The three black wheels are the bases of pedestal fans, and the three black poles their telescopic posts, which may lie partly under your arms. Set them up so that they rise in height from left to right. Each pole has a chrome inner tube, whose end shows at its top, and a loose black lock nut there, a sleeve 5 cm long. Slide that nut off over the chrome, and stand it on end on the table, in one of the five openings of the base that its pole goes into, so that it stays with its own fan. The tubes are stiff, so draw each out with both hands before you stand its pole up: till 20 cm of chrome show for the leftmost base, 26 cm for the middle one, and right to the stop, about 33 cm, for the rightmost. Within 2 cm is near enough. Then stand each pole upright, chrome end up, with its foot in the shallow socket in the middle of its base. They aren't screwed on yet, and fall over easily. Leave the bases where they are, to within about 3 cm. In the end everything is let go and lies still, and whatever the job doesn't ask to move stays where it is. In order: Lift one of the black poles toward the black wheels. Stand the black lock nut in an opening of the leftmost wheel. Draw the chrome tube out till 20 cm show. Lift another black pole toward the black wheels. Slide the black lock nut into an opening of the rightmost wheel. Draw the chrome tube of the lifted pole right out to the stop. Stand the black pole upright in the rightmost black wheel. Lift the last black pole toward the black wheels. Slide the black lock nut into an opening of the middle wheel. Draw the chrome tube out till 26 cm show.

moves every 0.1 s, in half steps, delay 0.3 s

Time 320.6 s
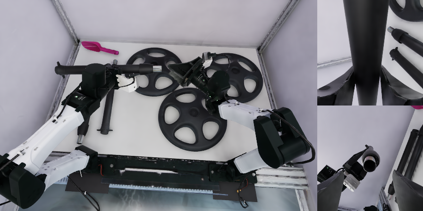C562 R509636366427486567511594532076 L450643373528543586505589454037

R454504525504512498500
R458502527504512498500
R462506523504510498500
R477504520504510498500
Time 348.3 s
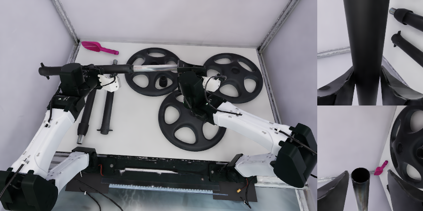C562 R524640370512525596511596474075 L433645374528543586506588453037

R543472429500500500500 L509502507500498494490
R551488456498500498500 L519500517499498484490
R551504478496500494500 L532498526496498476490
R546512503494498494500 L543488539497498464490
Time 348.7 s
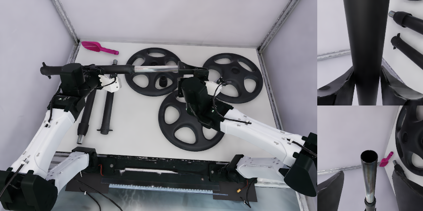C562 R524633361506522597507597477075 L434645374529544585506588453037

R541514517494494494500 L554474548497498456490
R540512525494492494500 L564456555500498448490
R536508525496488494500 L572444559500498442490
R528500522500486496500 L574436557500498440490
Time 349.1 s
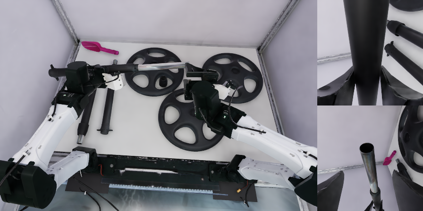C562 R531632360506523597505597477075 L440648378534545582514584448037

R524494520502486498500 L574434557497498438490
R513492511502488498500 L551444540500496452490
R511488507504488500500 L551444540499496452490
R508488505504490500500 L553442540499498452490
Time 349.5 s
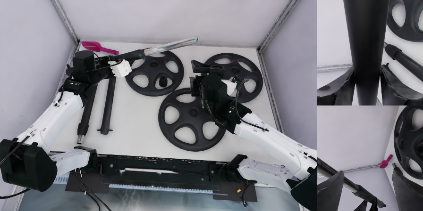C562 R536634364504526597506596474075 L450643386545538581534577445037

R510486505504492500500 L545446537499498458490
R508486503504494498500 L551440540499500456490
R506486500504494498500 L553436540499500452490
R504486498506496498500 L547440537499500458490
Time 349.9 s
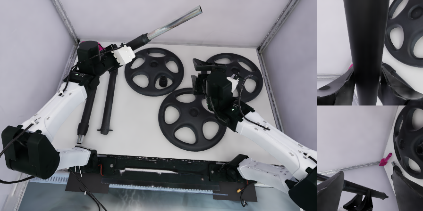C562 R538634366501526597507596474075 L458638392551531580549567444037

R506486500 L553436540501500454490
R508486499 L555434540500500452490
R508486499 L545442535501500458490
R508490497 L551438540501500454490
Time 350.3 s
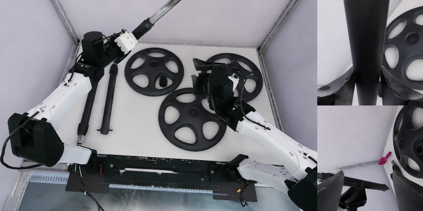C562 R537634366499526596507596474075 L465633397556524579559555441037

R506492498 L555436542500500450490
L545440537501500458490
L551440540503500454490
L553442540502500450490
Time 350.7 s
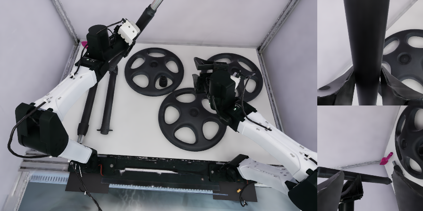C562 R538633366499524597508597476075 L473629403560516578568542440037

L558442548502500446490
L557448546504500446490
L543452539504500452490
L532454532505498458490
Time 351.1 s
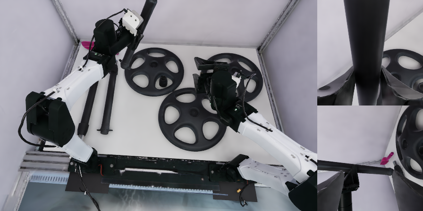C562 R538632366499524597508597477075 L482626409564506577573526437037

L522450528507496461490
L518448525508494467490
L513450519510494471490
L507454516508494477490
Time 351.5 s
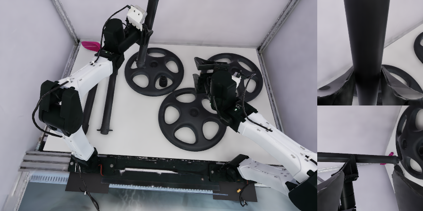C562 R538633366499524597508597477075 L490627414566497575575511435037

L501458516508492477490
L499462520507492479490
L501466520507492479490
L503468520507492479490
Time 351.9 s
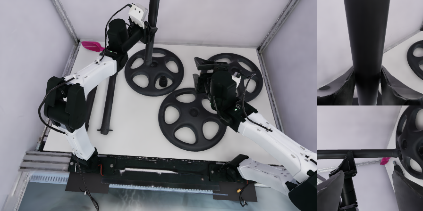C562 R538633366499524597508597477075 L494626416566492574575505434037

L499468516507492481490
L495466512507490485490
L489464509507490487490
L487460509507490489490
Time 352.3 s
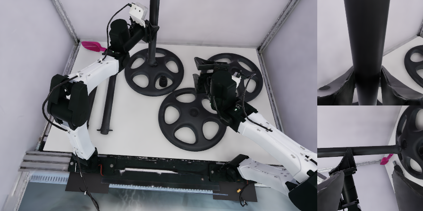C562 R538633366499524597508597477075 L496627417566488574575501433037

L487462509507490489490
L487464509507490491490
L488468507507492491490
L490476505506494494490
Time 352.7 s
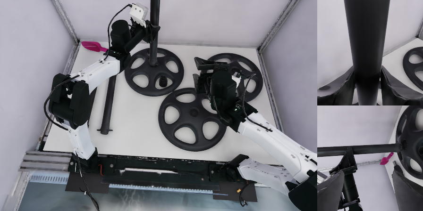C562 R538633366499524597508597477075 L496626418566487574575499434037

L494486502
L496494500
hold
hold
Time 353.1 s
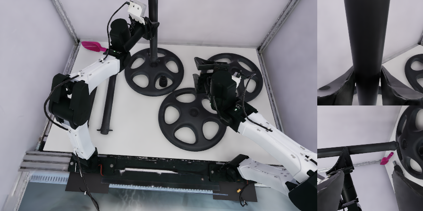C562 R538633366499524597508597477075 L495622419562482576577499437037

hold
L500508496
L500514496502500500490
L500520496
L498526494
L498540494
L500548494
